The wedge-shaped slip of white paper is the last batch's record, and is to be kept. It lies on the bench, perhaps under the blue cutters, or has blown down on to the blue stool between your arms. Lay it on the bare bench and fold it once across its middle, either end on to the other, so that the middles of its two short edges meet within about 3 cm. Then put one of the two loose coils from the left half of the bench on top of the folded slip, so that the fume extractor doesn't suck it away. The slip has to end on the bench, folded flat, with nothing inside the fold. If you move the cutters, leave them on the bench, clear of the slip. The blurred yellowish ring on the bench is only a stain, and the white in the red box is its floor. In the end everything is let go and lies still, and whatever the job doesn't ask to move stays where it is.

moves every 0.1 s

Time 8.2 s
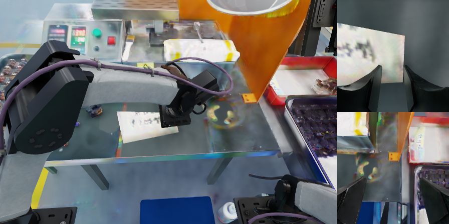C553 R583561348495555583600498507087 L508634344490584553599501517035

hold
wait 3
L500500500499500500465
L500500500499500500465
L501500499499501499481
L498501497498501501492
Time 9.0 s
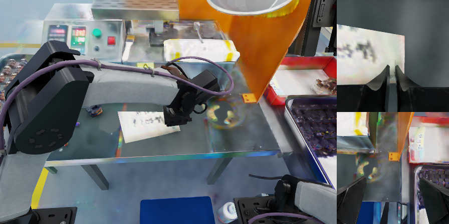C553 R583561348495555583600498507087 L509633345491583555599500517008

L497501497497501501492
L497501497498500501492
L498501498
L499501498
L499501498
L499500498
L499500498
L499500498
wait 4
L490484499499502501492
L482467499499504500492
L474451498499506500492
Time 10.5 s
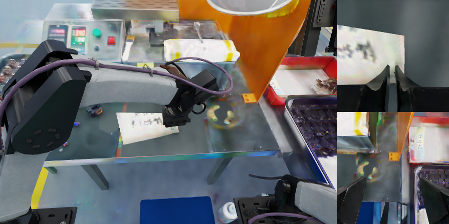C553 R583561348495555583600498507087 L507632343490585552599502515008

L470437501501508499492
L469430506504509497492
L467433506504510498492
L461442503504511499492
L458449503503512500492
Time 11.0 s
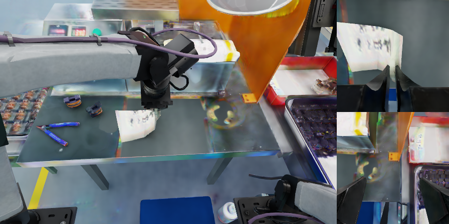C553 R583561348495555583600498507087 L493612344495586552600501507008

L456458502503513500492
L458462503504514499492
L468470503504513498492
L471486504505513498492
L472500505505513497492
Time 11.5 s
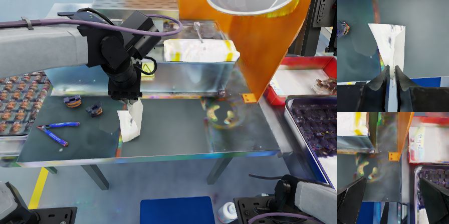C553 R583561348495555583600498507087 L475605342499587548600504495008

L478504506506511497492
L487508513508509494492
L497511517511509492492
L499511517511508492492
L499511519512507493492
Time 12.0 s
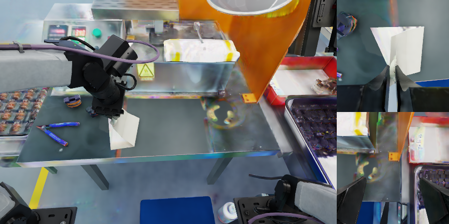C553 R583561348495555583600498507087 L465618339500590543599506487008

L501506522513507492492
L501504522514506492492
L502500522513505492492
L505496523514504492492
L507493523514504492492
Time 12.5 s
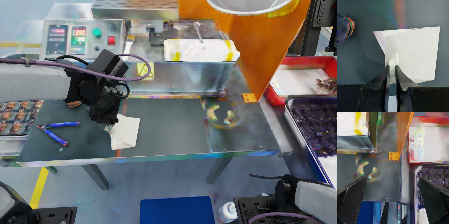C553 R583561348495555583600498507087 L461627339503590543598505483008

L507492522513503493492
L507491521512502493492
L507490520512502494492
L506492519511502494492
L506493518511502495492
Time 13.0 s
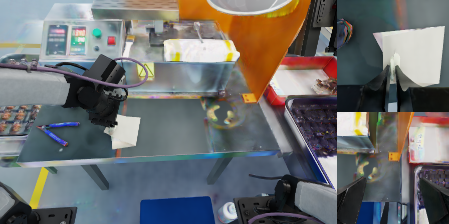C553 R583561348495555583600498507087 L460630339505589545598503482008

L506492518511501495492
L507490518510501495492
L507489518510501495492
L507488518510501495492
L507488517509501496492
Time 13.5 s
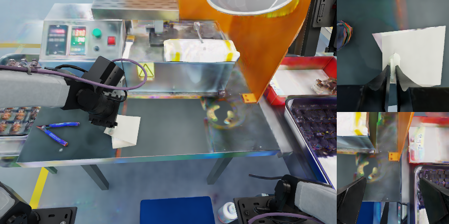C553 R583561348495555583600498507087 L460631340506589546598502482008

L506488517509501496492
L506488517509501496492
L506488516509501496492
L505490512507500497492
L504491508505500497492
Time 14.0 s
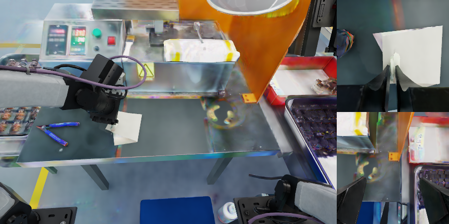C553 R583561348495555583600498507087 L461630343509586551598501481008

L503493505504500498492
L501496503
hold
hold
hold
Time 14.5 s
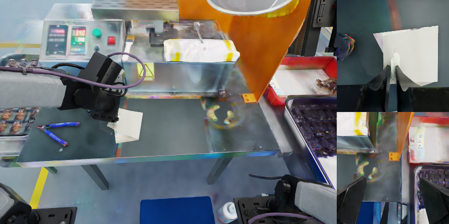C553 R583561348495555583600498507087 L462628344511584553598500481008

hold
hold
L499501499499500501524
L499501499499500501524
L499501499499500501520
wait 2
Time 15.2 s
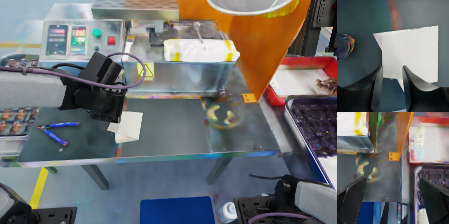C553 R583561348495555583600498507087 L462628344511584553598500481031

hold
hold
L496481500
L493461501
L489458505502508499500
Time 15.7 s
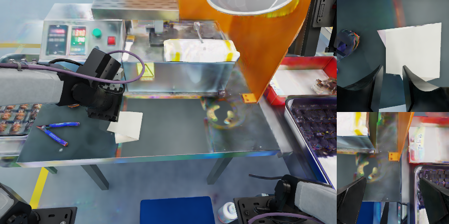C553 R583561348495555583600498507087 L460624344509585552598501481031

L486463507505515497500
L480482503503521497508
L479495502501526498508
L480502500501529498510
L482502501503531498505
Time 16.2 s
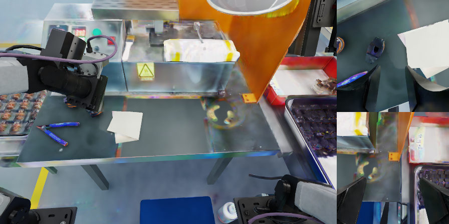C553 R583561348495555583600498507087 L449617348521583552593500462041

L494498501504525497500
L497495503505524496500
L498495503505522496500
L496495503505521495500
L497496502504515496500
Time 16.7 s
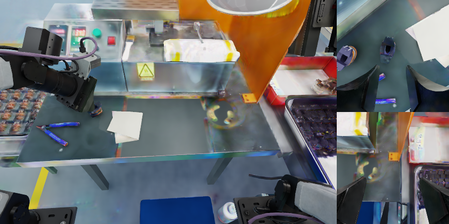C553 R583561348495555583600498507087 L442617350534581549582500443043

L501497501503515496508
L502498500502514496508
L500498500501513496505
L499499501501512496500
L500499501500512496500
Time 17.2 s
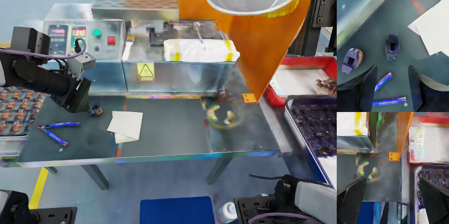C553 R583561348495555583600498507087 L439617350541579546575501433050

L500498503500512496500
L502497503500510497500
L505496503501507497500
L508497502500505497500
L507497502500504496500
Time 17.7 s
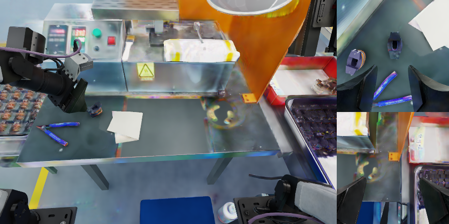C553 R583561348495555583600498507087 L438617350544578544570501429050

L507497502500503496500
L507497502499503496500
L505498502499502497500
L504498502
L502499500
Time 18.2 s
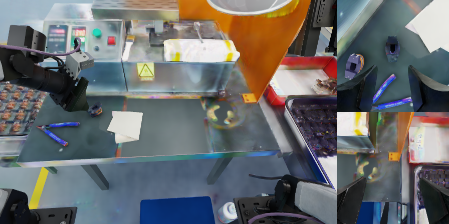C553 R583561348495555583600498507087 L440616351547577543568499427050

hold
hold
hold
hold
L505511507
L510519512
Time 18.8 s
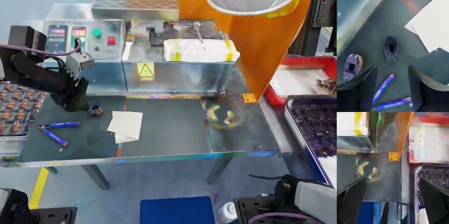C553 R583561348495555583600498507087 L440618351548578541568497426050

L513524516
L512519516503499500500
L508516513504498501500
L504515509504497501500
L502518505502497501500
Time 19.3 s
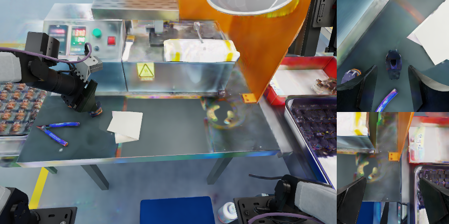C553 R583561348495555583600498507087 L443624355549577541567497426050

L501519501501497502500
L500516500501498502500
L500515499501498502500
L499515499501498502500
L499517498500498502500
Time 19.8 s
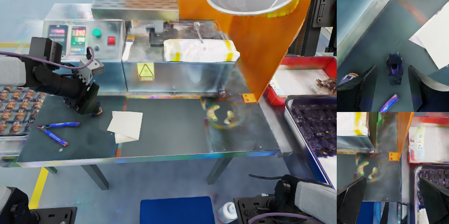C553 R583561348495555583600498507087 L444627356549576542567497426050

L499516498500498502500
L499515498500498502500
L499512498501498502500
L499511497500498502500
L499510497500498502500
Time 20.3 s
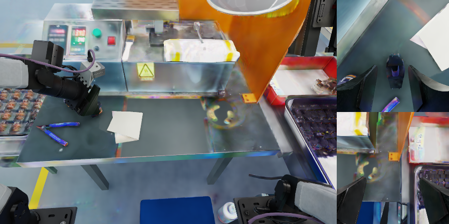C553 R583561348495555583600498507087 L444629356549576542567497426050

L499509497500498502500
L499509497500498502500
L499509496500498502500
L499508497500498502500
L498504499
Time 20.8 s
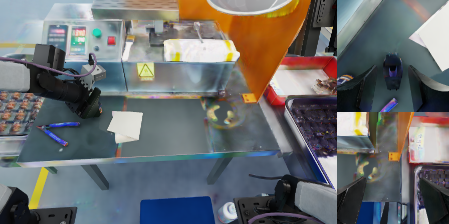C553 R583561348495555583600498507087 L444631355549577542567498426050

L498501502
hold
hold
hold
hold
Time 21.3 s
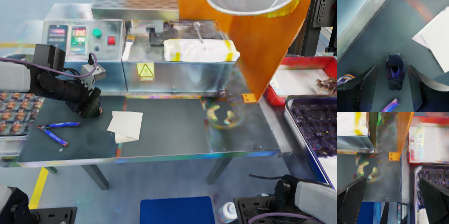C553 R583561348495555583600498507087 L443631356547577543568499427050

hold
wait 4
L500501498499500500462
L500501499499500500462
L500501499499500500475
L500500499499500500483
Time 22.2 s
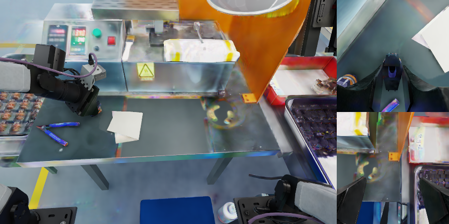C553 R583561348495555583600498507087 L443631356547577543568499427029

L500500499499500500483
L500500499499500500483
L506480497
L512460495
L525457490
L534457490503499500490
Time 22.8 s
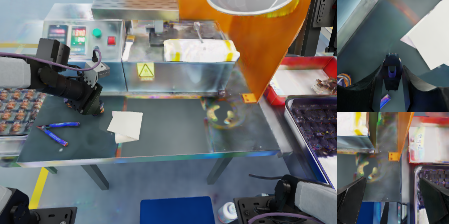C553 R583561348495555583600498507087 L449626353548579540567497426029

L535466490504498499490
L535477490503497500490
L535483492503495500490
L535485493503495499490
L528492497504495499490
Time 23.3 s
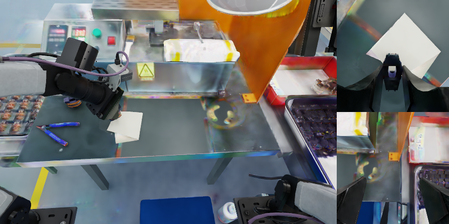C553 R583561348495555583600498507087 L465623345547580536565496424029

L520496502506494498490
L514500506507495498490
L510499507506496498490
L507500510506496498490
L505501512506497498490
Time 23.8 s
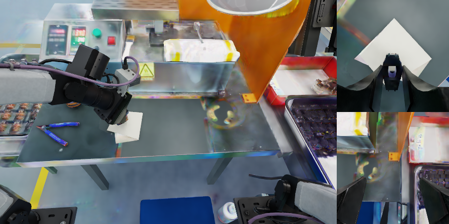C553 R583561348495555583600498507087 L469625343546580538567497426029

L504504510506498498490
L504503509505498498490
L505502509506499498490
L505501510506499498490
L504500510506499498490
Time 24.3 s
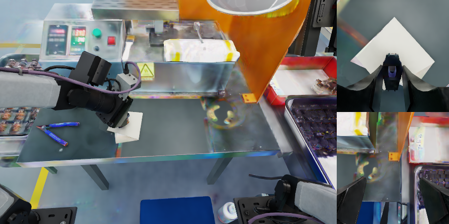C553 R583561348495555583600498507087 L469629343546580539568497426029

L504499510505499498490
L504498510505499498490
L504496509505499498490
L503496508505499498490
L503496507505499499490
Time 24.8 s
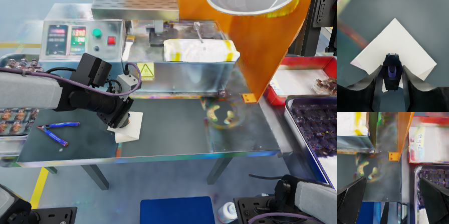C553 R583561348495555583600498507087 L470630344546579540568497427029

L503496507504499499490
L503495507504499499490
L502496506504499499490
L501497505503499499490
L501497503
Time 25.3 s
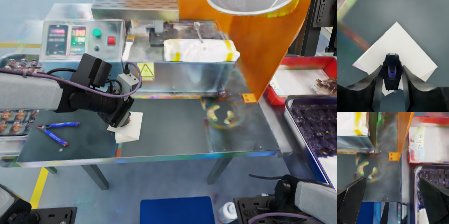C553 R583561348495555583600498507087 L470630345546578542568499427029

L501497502
L501497502
L500498501
L500498500
L500498500
L500498501
hold
L500498501
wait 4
L500498500500500500525
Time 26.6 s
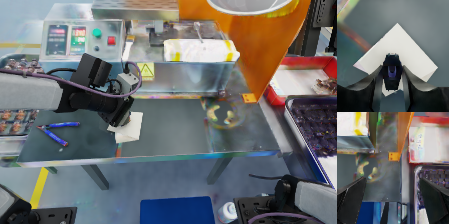C553 R583561348495555583600498507087 L470630345546578543569499427031

L500498500500500500525
L500498500500500500521
hold
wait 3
L500477500
L499457499
